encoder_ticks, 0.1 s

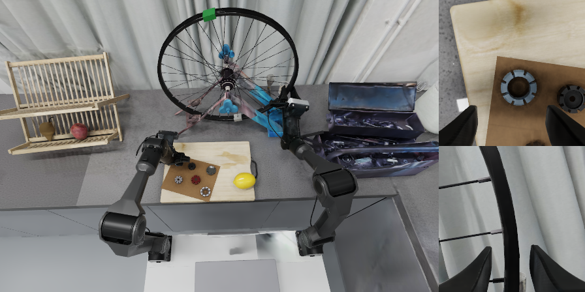R joints 12 102 -62 20 -53 0, 519 -237 237, 97 -7 25, 0 -96 -27, 33. L joints -11 82 -64 -2 61 0, 303 234 77, 27 -5 -96, -19 -98 0, 57. Camera -125 47 904, 51 0 -86, -3 -100 -2
2183,3207,1345,2278,1449,2053,33,1921,2977,1318,2031,2746,2051,57

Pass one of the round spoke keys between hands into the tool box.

2184,3201,1356,2276,1442,2055,34,1920,2999,1304,2028,2756,2051,57
